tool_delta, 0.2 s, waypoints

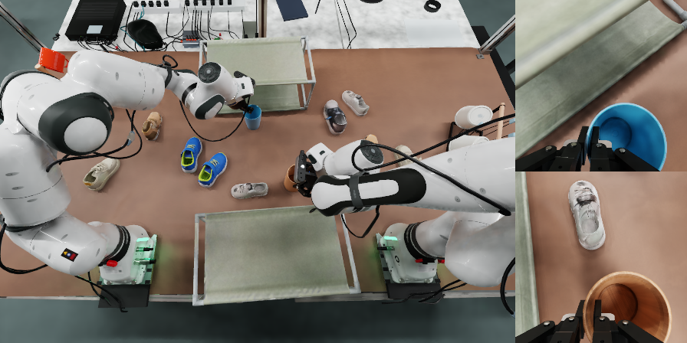R 138 825 258, -38 92 5, 12 0 99, 12. L -62 842 612, 26 92 30, 80 -3 -60, 7. Camera 932, -1 94 35, 100 1 0

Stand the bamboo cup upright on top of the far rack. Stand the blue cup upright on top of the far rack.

R500499498500500500488 L497500500500500500493
